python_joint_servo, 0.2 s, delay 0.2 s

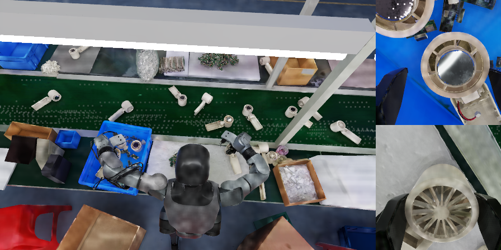R joints -63 -57 44 1 13 67 64, 301 -189 36, 11 19 -98, 82 -57 -2, 56. L joints -96 99 -117 34 -41 9 -63, 202 428 61, 7 0 -100, -73 -69 -5, 73. Camera -189 15 1108, 50 3 -87, 10 -100 2
right.servo_j([-1.100, -0.995, 0.762, 0.012, 0.235, 1.168, 1.113])
right.gripper.move(0.056)
left.servo_j([-1.674, 1.731, -2.046, 0.587, -0.717, 0.150, -1.094])
left.gripper.move(0.073)

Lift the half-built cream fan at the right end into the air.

right.servo_j([-1.140, -1.004, 0.755, 0.035, 0.237, 1.175, 1.142])
right.gripper.move(0.015)
left.servo_j([-1.711, 1.743, -2.038, 0.563, -0.690, 0.183, -1.117])
left.gripper.move(0.075)
